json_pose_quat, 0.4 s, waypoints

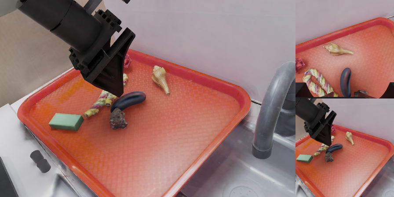R 291 -19 69, 50 -12 -86, -23 -97 0, 49. Camera 142 -394 341, 38 68 -63, 76 -62 -20
{"arm": {"position": [0.291, -0.019, 0.069], "rotation": [0.030, 0.958, -0.114, 0.262], "gripper": 0.049}}

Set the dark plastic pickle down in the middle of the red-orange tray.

{"arm": {"position": [0.256, -0.010, 0.102], "rotation": [0.032, 0.962, -0.111, 0.249], "gripper": 0.074}}
